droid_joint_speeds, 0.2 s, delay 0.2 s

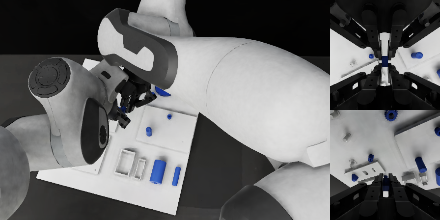R joints 18 41 7 -89 24 114 6, 552 93 92, -38 33 -87, -65 -76 0, 11. L joints -6 13 -9 -140 -19 165 0, 524 117 98, 19 -17 -97, -66 -76 0, 10. Camera 236 -2 822, 38 -1 -93, -1 -100 0

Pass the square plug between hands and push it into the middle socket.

[-0.01, -0.02, 0.00, -0.01, 0.00, -0.02, 0.00, 0.58, 0.00, 0.00, 0.00, 0.00, 0.00, 0.00, 0.00, 1.00]
